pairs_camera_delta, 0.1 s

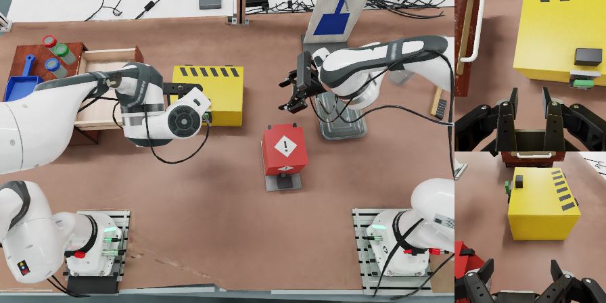R 188 -194 973, -66 18 73, 9 -95 31, 88. L -163 -128 916, -20 -20 96, 98 -2 20, 34. Camera 1038, -5 -32 -95

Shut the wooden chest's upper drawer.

R: position x=+0 y=+0 z=+0 grip=-1 | L: position x=-32 y=-29 z=+10 rotation rx=-10.6 ry=-7.1 rz=-0.8 grip=+1
